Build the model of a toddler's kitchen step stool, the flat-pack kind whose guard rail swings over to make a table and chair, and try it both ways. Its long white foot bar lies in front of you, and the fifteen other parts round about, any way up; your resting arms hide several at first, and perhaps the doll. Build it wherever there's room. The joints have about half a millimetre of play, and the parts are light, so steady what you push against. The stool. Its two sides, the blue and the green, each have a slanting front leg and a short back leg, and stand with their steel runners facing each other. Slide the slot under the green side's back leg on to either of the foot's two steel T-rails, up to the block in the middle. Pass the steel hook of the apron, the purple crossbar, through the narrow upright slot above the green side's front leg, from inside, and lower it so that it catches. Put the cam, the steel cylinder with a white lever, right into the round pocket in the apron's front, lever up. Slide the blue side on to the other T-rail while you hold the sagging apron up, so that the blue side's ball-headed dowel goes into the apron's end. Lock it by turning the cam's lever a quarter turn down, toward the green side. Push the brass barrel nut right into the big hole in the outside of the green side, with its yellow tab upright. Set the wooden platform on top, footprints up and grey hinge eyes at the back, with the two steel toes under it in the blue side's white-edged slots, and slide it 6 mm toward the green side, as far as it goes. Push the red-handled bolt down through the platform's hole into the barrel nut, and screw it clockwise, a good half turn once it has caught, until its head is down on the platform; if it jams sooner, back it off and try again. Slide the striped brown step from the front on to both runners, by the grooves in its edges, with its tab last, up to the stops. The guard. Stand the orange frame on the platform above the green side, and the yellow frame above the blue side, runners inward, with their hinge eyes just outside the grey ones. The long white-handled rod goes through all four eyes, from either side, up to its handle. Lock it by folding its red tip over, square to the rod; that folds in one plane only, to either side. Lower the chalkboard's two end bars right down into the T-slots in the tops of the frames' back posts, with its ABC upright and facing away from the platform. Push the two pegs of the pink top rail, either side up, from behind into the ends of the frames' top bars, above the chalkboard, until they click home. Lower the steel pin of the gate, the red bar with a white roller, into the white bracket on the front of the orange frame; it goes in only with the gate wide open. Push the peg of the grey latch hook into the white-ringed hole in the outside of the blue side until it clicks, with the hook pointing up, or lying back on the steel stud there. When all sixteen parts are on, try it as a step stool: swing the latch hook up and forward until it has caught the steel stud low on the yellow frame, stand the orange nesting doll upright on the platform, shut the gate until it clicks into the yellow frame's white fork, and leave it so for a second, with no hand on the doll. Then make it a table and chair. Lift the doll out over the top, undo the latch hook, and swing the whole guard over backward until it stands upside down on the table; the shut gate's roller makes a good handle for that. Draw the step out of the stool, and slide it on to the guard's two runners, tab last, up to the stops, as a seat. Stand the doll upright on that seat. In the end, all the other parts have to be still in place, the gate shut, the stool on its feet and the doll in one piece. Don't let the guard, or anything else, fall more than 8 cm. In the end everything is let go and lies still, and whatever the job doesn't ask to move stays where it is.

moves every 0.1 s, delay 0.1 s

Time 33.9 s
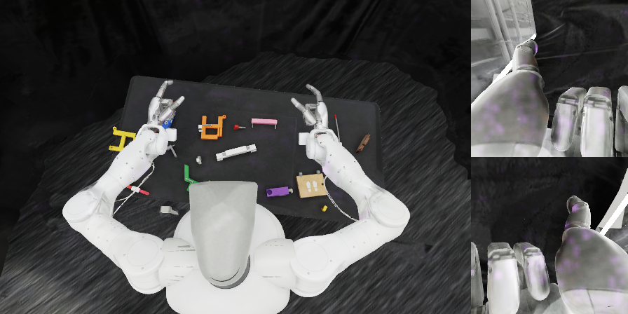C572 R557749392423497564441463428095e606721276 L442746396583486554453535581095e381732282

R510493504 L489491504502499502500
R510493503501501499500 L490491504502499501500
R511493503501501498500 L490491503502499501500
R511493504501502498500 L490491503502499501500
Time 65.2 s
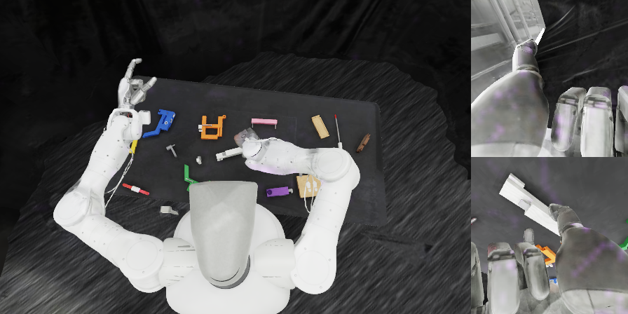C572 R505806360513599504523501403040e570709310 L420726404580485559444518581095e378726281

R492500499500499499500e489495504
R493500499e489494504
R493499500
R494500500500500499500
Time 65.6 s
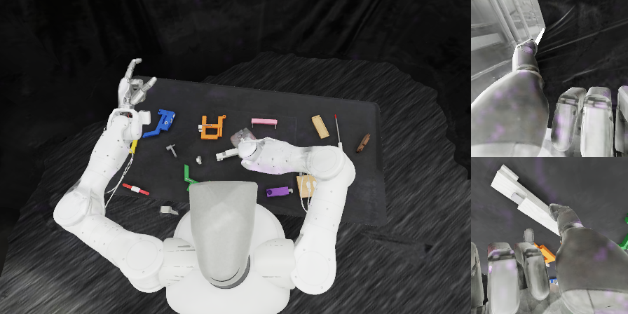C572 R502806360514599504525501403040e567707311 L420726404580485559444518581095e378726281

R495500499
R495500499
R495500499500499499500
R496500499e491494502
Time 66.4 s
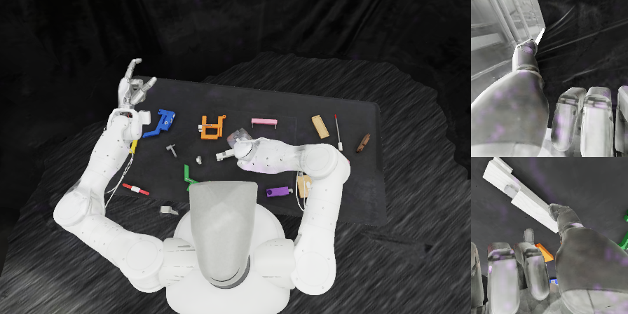C572 R499806359516599504526500403040e562706313 L420726404580485559444518581095e378726281

R496500499
R496500499500500499500e491494502
R496500499e489493502
R496499500
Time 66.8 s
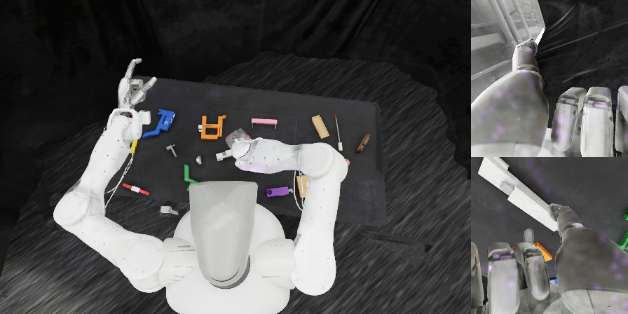C572 R498806359517599504526500403040e560705313 L420726404580485559444518581095e378726281

R497500500
R497500500500499500500
R498500500e493495501
Re494495501
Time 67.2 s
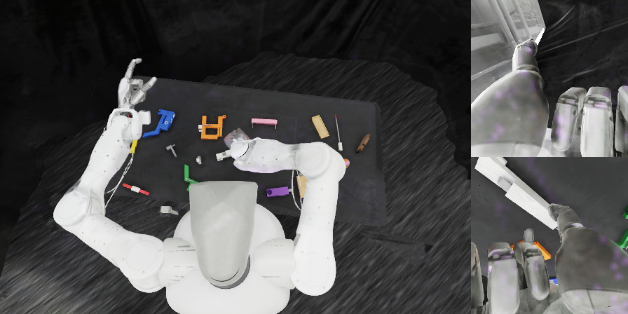C572 R496806359517598505526500404040e558704313 L420726404580485559444518581095e378726281

hold
hold
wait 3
R501505500
R501510501
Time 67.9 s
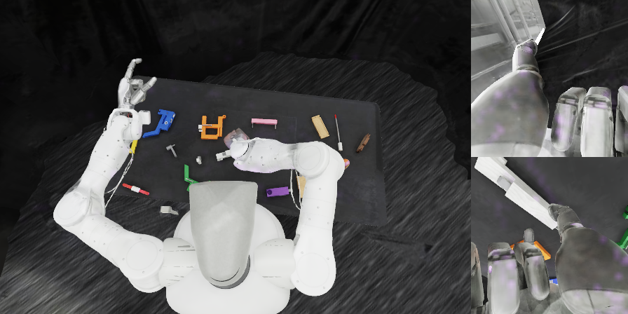C572 R496806359517598505527500404040e557703314 L420726404580485559444518581095e378726281

R501513500
R501513500
R502514500e492505501
R501510500e492502501
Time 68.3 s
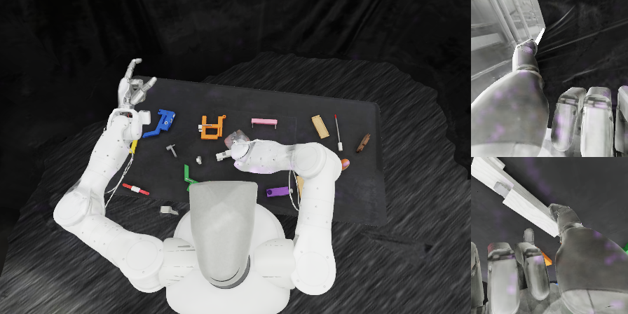C572 R497811360517598505527500404040e555707314 L420726404580485559444518581095e378726281

R500509500
R501511500
R501509500
R499504500500500500495
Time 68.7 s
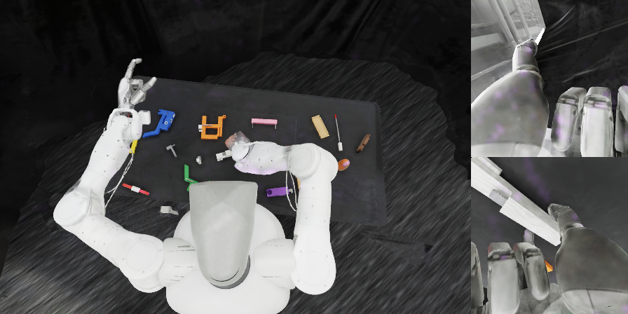C572 R497816360517598505527500404040e553709314 L420726404580485559444518581095e378726281

R498503500500500500495
R498503500500500500490
R498502500500500500492
R498501500500500500494
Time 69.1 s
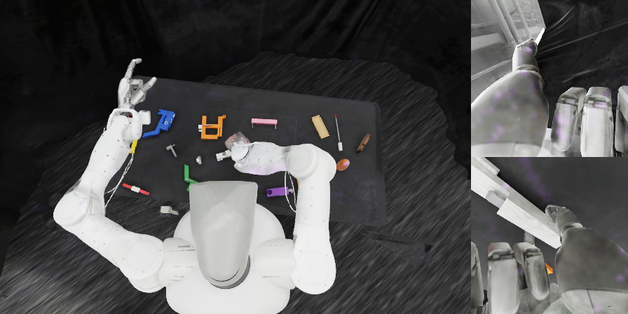C572 R497817360517598505527500404031e552710314 L420726404580485559444518581095e378726281

hold
R499500500500500500474
R499500500500500500475
R500500500500500500481
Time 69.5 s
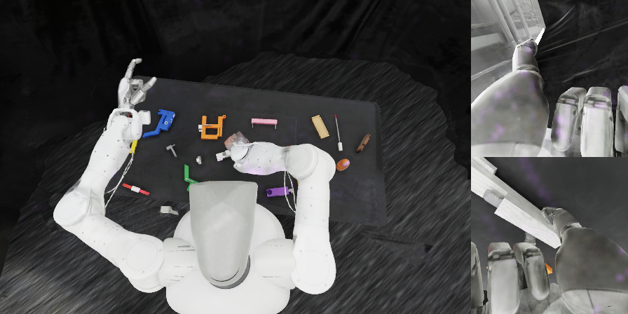C572 R497817360517598505527500404022e552710314 L420726404580485559444518581095e378726281

R500500500500500500481
R500500500500500500481
R500496500
R500492500
R500487501
R500486501
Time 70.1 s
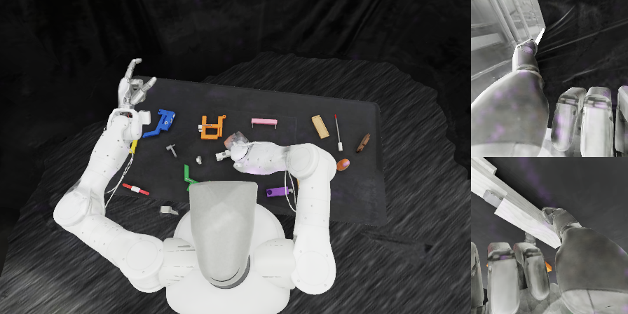C572 R496815360517598504527500404022e552708314 L420726404580485559444518581095e378726281

R500485501e499485500
R500491501e497488500
R500493501
R500492500
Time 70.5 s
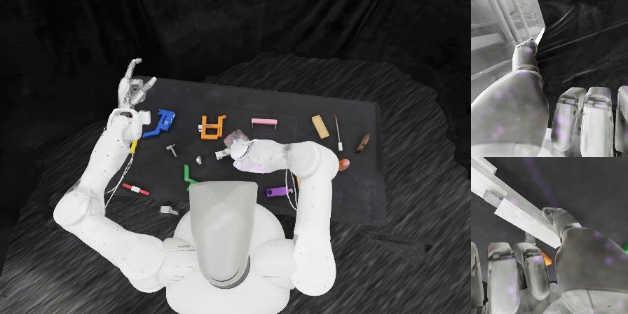C572 R496810360517598505527500404022e553704314 L420726404580485559444518581095e378726281

R500494501
R500498501
hold
hold
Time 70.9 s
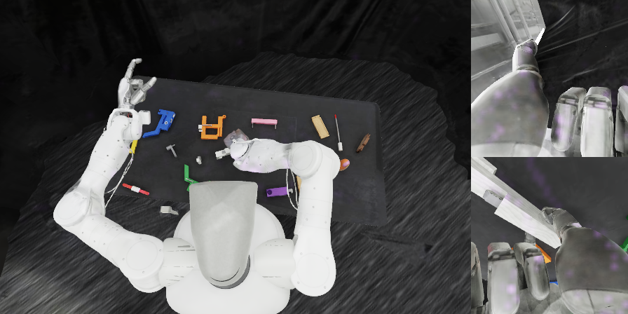C572 R496809360517598505527500404022e553702314 L420726404580485559444518581095e378726281

R502499501500497500490
R504500502500494500490
R508501504501489500490
R511501505501485500490
R513501506500483500490
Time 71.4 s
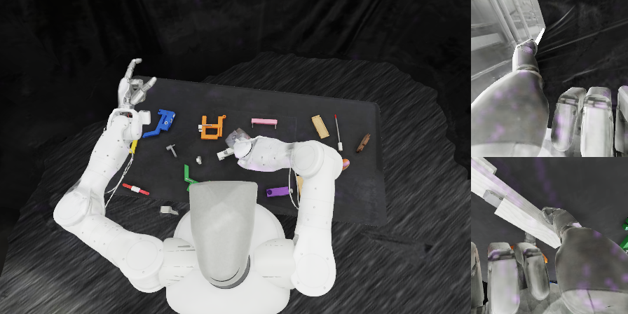C572 R499809361516598507539500408022e555701314 L420726404580485559444518581095e378726281

R513500506500482501490
R513500506500481501490
R513501506500481500490
R513501506500482500490
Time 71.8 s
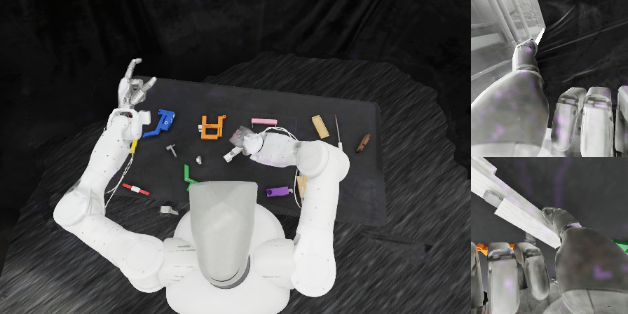C572 R504809363513599511563501422022e558700313 L420726404580485559444518581095e378726281

R513501506500482500490
R513502505501481500490
R512502504501482501490
R507501503500490500490
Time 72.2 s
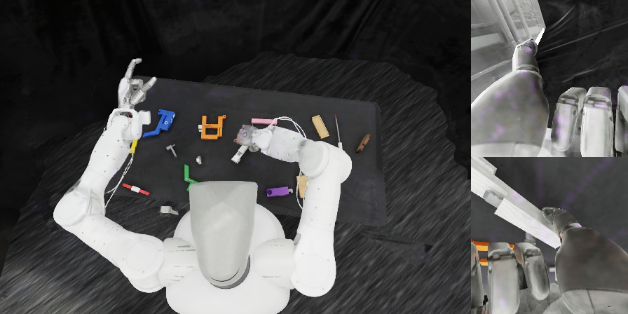C572 R509809365509598515582502442022e560701313 L420726404580485559444518581095e378726281

R507501503500491500490
R508501503500487500490
R509501503500488500490
R507503502500490500490
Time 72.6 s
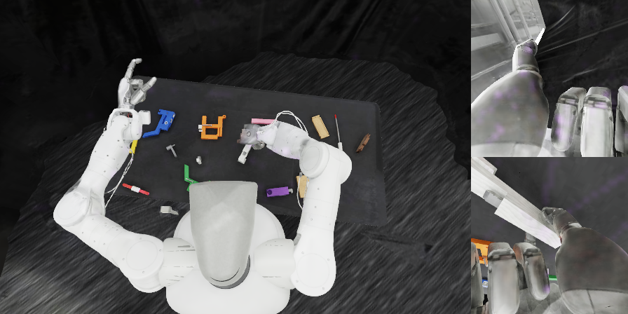C572 R513810367506598517590502457022e560703313 L420726404580485559444518581095e378726281

R506504502500490500490
R506504502500491500490
R504503501500494500490
R502504500499496500490
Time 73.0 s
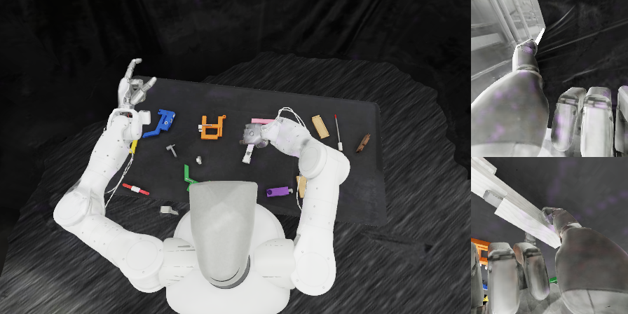C572 R515811368503598517595502469022e560706313 L420726404580485559444518581095e378726281

R501505500
R500505500
R500505500500499500490
R500505499
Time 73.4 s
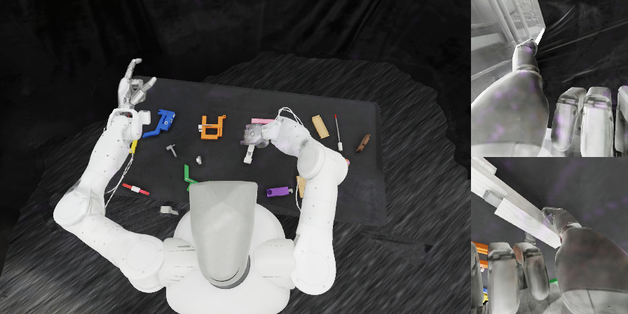C572 R516813368503599517596502471022e559708313 L420726404580485559444518581095e378726281

R501504499500498500490
R501504500
R501504500
R500502499
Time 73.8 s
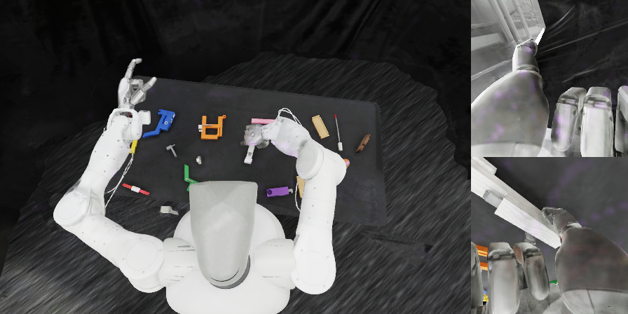C572 R516814368503598517596502473022e559710313 L420726404580485559444518581095e378726281

R500502499e495500501
R500504500
R499504500
R500504499
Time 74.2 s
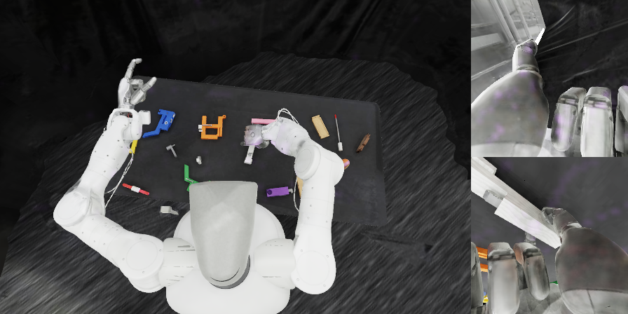C572 R516815368503599517596502473022e558710313 L420726404580485559444518581095e378726281

R500503500
R500503500
R500503499
R500502499
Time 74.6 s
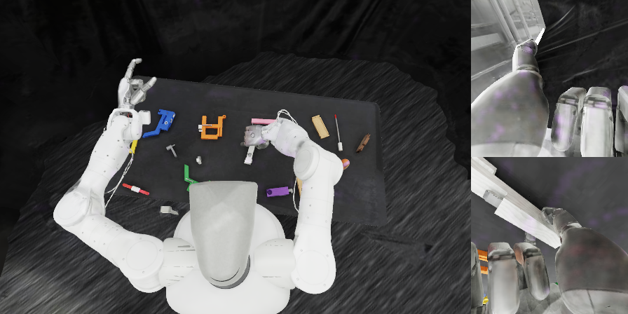C572 R516817368503598517596502473022e557712313 L420726404580485559444518581095e378726281

hold
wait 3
R500501500500499500514
R500501500500499500509
R500500499500500500509
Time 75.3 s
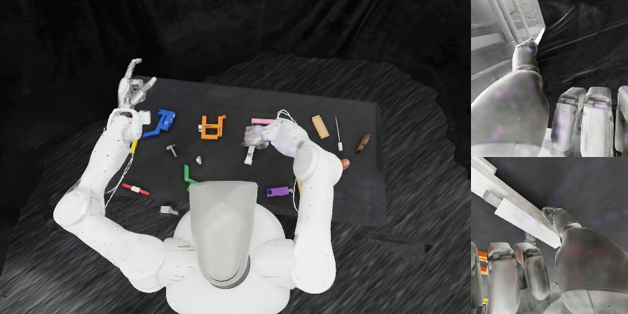C572 R516817368503599517596502473026e557712313 L420726404580485559444518581095e378726281

hold
hold
hold
R501498502500500500518
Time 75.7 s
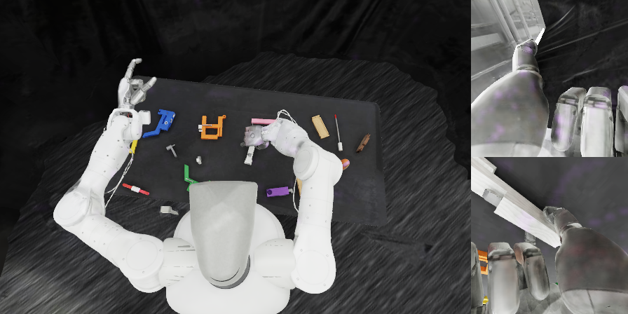C572 R516817368502598517596502473026e557712313 L420726404580485559444518581095e378726281

R502497504500500500518
R501498502500500500510
R500499500
hold
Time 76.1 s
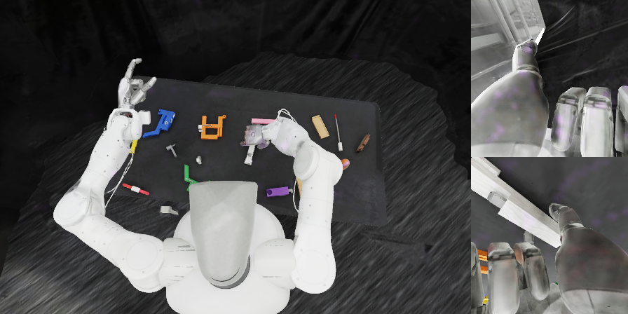C572 R517816369503598517596502473043e557712313 L420726404580485559444518581095e378726281

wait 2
R500496500
R500493499
R500489499
R500487499
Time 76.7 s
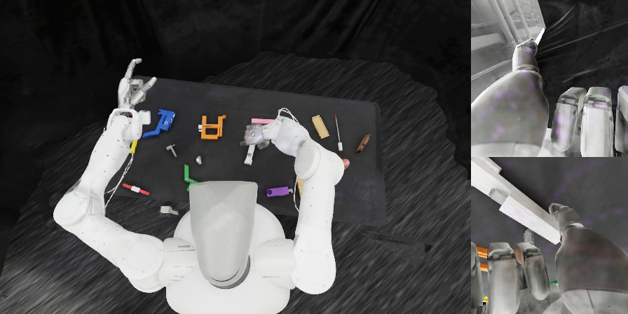C572 R517814369503599517596502474043e558710313 L420726404580485559444518581095e378726281

R500486499
R500490499
R497492496499501500500
R494492493
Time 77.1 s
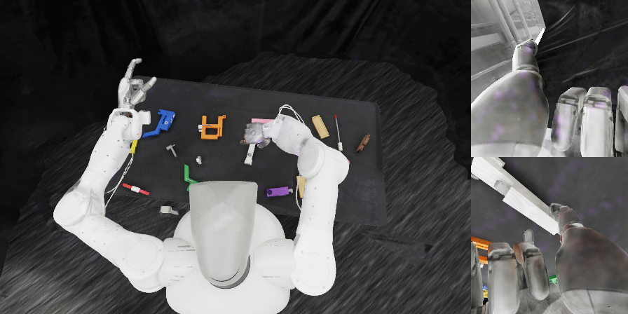C572 R516809368503599517596502473043e559705313 L420726404580485559444518581095e378726281

R492491493498501501500
R492491493
R494493494
R493496493498501501500
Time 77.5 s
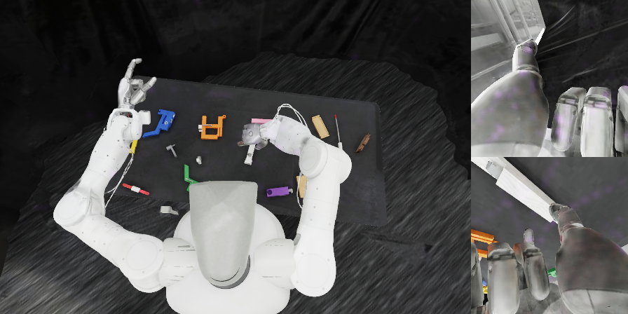C572 R513806365502599514596502472043e559701313 L420726404580485559444518581095e378726281

R491498491497501501500
R490498490e493493501
R490497490498501501500e493493500
R490497491497501501500
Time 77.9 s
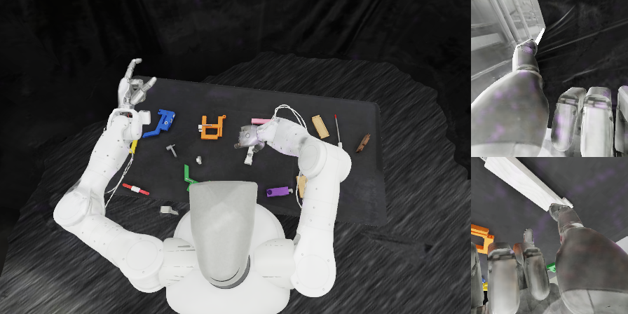C572 R510805361501599511596502471043e558699313 L420726404580485559444518581095e378726281

R490498491
R489498490498501500500
R492498492
R492499492498501501500
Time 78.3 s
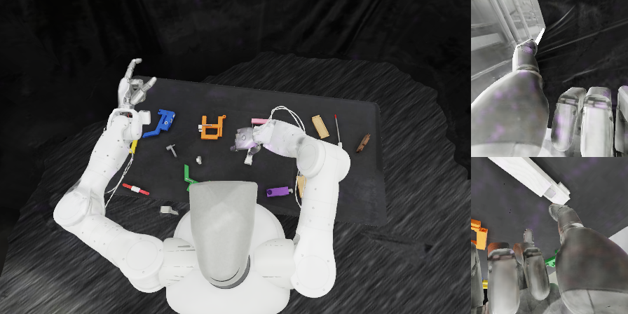C572 R506804357501600508595502470043e557697313 L420726404580485559444518581095e378726281

R491499491497501501500
R490500490
R489500490498500501500
R489499490498501501500
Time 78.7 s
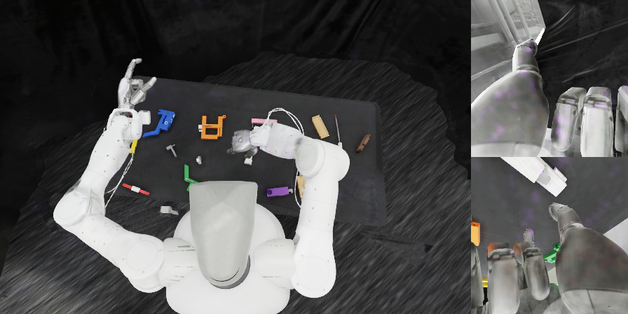C572 R502804354500600505595502469043e556696313 L420726404580485559444518581095e378726281

R490499490497501500500
R490499491
R490499490498501501500
R490499490
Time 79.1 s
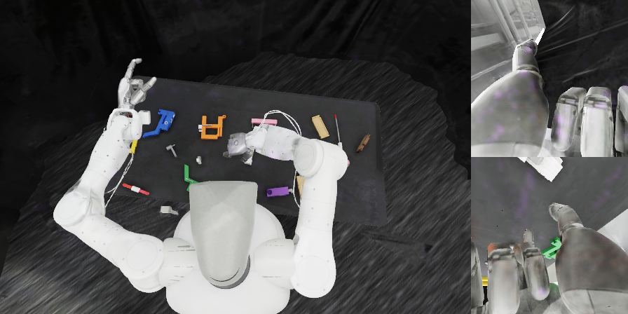C572 R497803350499600501595501468043e555696313 L420726404580485559444518581095e378726281

R490500490498501501500
R489500490497501501500e502504500
R489500490e503504500
R490500490498500500500
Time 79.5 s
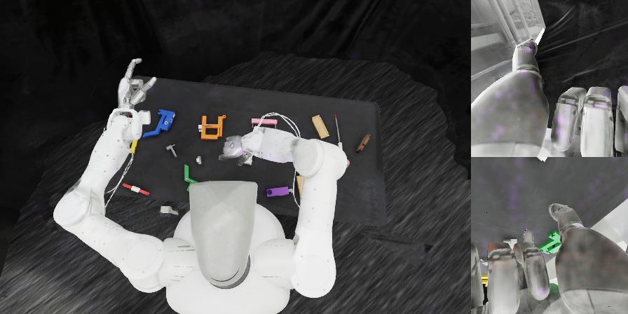C572 R493803346498600498594502466043e555696313 L420726404580485559444518581095e378726281

R490500490498501500500
R490500490498501501500
R490500491498501501500
R490500490
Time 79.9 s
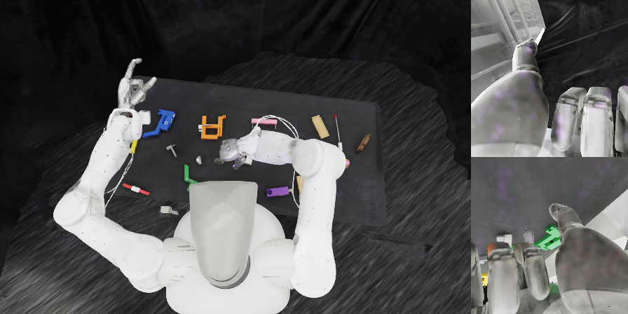C572 R489803342497600495594501465043e554697313 L420726404580485559444518581095e378726281

R490501490498501500500
R489501490498501501500e502506501
R489501490498501501500e503507501
R490501490
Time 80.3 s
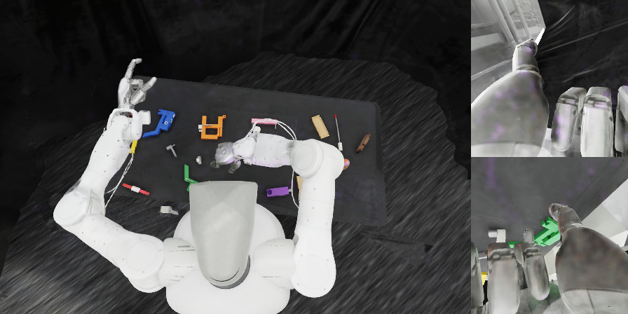C572 R484803338496600493593501464043e553698314 L420726404580485559444518581095e378726281

R490501490498501500500
R489501490497501501500
R490501491
R491502491499501500500
